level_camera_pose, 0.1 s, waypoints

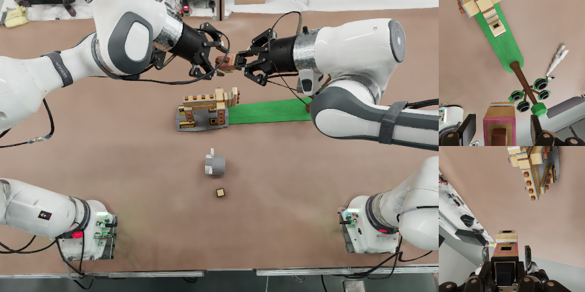R 53 563 446, -69 61 39, -22 33 -92, 30. L 6 605 476, 69 72 11, 22 -34 91, 60. Camera 1032, -1 94 35, 100 1 0
R513641362431561539478533408030 L501651369569572511522466591060

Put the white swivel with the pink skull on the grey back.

R513641362431561539478533408000 L501652369568573512521465591060
